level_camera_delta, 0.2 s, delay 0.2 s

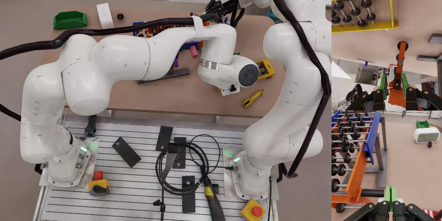R 177 862 843, -88 44 -19, -21 1 98, 0. L 228 860 616, -7 72 69, -95 16 -27, 27. Camera 1010, 1 92 40, 100 -1 0

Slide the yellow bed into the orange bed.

R500500500500500500499 L532522475470477456492
